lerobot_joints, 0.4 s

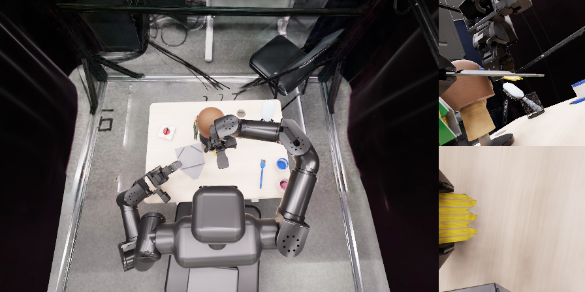R joints -108 -21 118 -98 2 -26 62, 407 -16 160, 9 0 -100, -18 98 -1, 56. L joints 24 19 25 -117 -103 -64 42, 337 176 150, 49 -86 16, 46 10 -88, 2. Camera 25 1 1270, 33 -2 -94, -4 -100 1
{"right_j1.pos": -107.9, "right_j2.pos": -21.0, "right_j3.pos": 117.8, "right_j4.pos": -98.0, "right_j5.pos": 1.9, "right_j6.pos": -26.0, "right_j7.pos": 62.1, "right_grip.pos": 54, "left_j1.pos": 23.8, "left_j2.pos": 19.2, "left_j3.pos": 24.7, "left_j4.pos": -116.5, "left_j5.pos": -102.9, "left_j6.pos": -64.5, "left_j7.pos": 41.9, "left_grip.pos": 2}

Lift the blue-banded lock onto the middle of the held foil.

{"right_j1.pos": -102.9, "right_j2.pos": -14.3, "right_j3.pos": 116.0, "right_j4.pos": -75.8, "right_j5.pos": -17.3, "right_j6.pos": -46.1, "right_j7.pos": 75.6, "right_grip.pos": 51, "left_j1.pos": 22.8, "left_j2.pos": 15.5, "left_j3.pos": 15.4, "left_j4.pos": -117.2, "left_j5.pos": -107.0, "left_j6.pos": -59.1, "left_j7.pos": 38.2, "left_grip.pos": 0}
